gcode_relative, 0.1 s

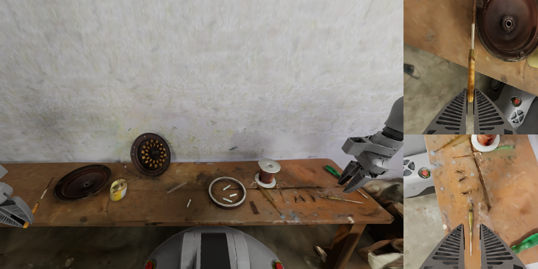R 335 -525 82, 4 17 -99, 98 -22 0, 34. L 185 624 84, 8 -19 -98, 39 -90 20, 14. Base. Camera -126 27 595, 86 2 -51, 1 -100 -2

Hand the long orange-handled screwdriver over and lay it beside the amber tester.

T1 G91 G1 X0.0 Y0.0 Z0.0 A0.0 B0.0 C0.0 S35.8
T2 G91 G1 X0.3 Y-0.7 Z0.5 A0.0 B0.0 C0.0 S0.0
